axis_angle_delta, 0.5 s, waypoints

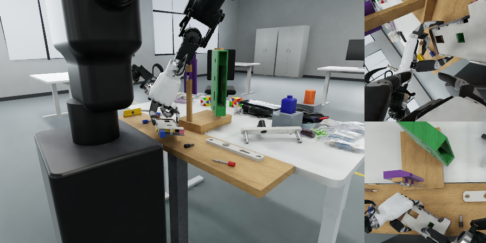R 204 -48 166, 32 81 -49, -57 -25 -78, 40, tips -3 105 205, -4 166 212, -13 120 143, -34 125 145, -52 130 146. L 242 15 57, -32 -49 -81, 90 -42 -10, 81, tips 10 84 207, 12 185 215, 20 120 144, 41 126 145, 59 131 145. Camera -231 -769 348, 55 78 -30, 81 -58 -1

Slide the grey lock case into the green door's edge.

right position: -0.2 0.4 0.4; rotation: 0.25 0.22 0.94 0.6; gripper: 4.7; index: 0.0 -0.1 0.0
left position: 0.7 1.1 1.7; rotation: -0.25 0.80 0.55 21.8; gripper: 3.5; thumb: 0.0 -0.1 0.0; index: 0.0 0.1 0.0; middle: 0.0 0.0 0.0
